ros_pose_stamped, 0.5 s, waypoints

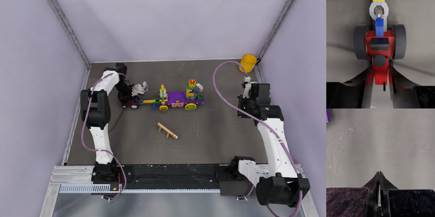R 248 -320 179, 60 -3 -80, -5 -100 0, 0. L 407 261 45, -1 -26 -96, -100 -1 1, 24. Camera -162 12 954, 49 4 -87, 0 -100 -4
right_pose: {position: {x: 0.2481, y: -0.3198, z: 0.1795}, orientation: {x: 0.948, y: -0.022, z: 0.318, w: 0.007}}
right_gripper: {position: 0.0000}
left_pose: {position: {x: 0.4070, y: 0.2607, z: 0.0446}, orientation: {x: 0.706, y: -0.696, z: 0.090, w: 0.098}}
left_gripper: {position: 0.0239}

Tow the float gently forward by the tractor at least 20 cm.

right_pose: {position: {x: 0.2480, y: -0.3199, z: 0.1798}, orientation: {x: 0.948, y: -0.022, z: 0.319, w: 0.007}}
left_pose: {position: {x: 0.4037, y: 0.4488, z: 0.0487}, orientation: {x: 0.699, y: -0.703, z: 0.088, w: 0.094}}
left_gripper: {position: 0.0000}
